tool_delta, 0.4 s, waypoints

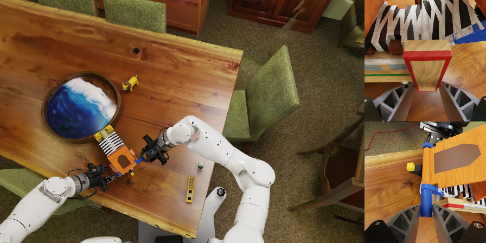R -187 1119 319, -67 72 -19, -59 -35 73, 15. L -334 1198 276, 56 70 44, 62 0 -79, 31. Camera 1285, -1 91 41, 100 1 0

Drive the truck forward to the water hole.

R494494507499500500485 L500500500500500500488
